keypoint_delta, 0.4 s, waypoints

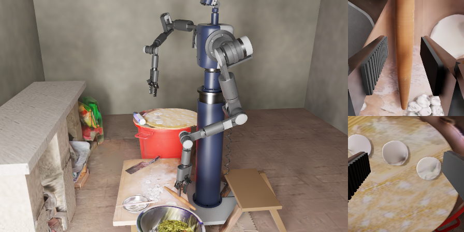R -161 651 2249, -8 100 -4, -43 0 90, 72. L 45 1024 1511, -8 99 12, -78 1 -63, 35. Camera 1084, 0 34 94, 100 0 0

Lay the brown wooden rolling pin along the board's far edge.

R500500500502500496498500504 L502537500512500508491500490
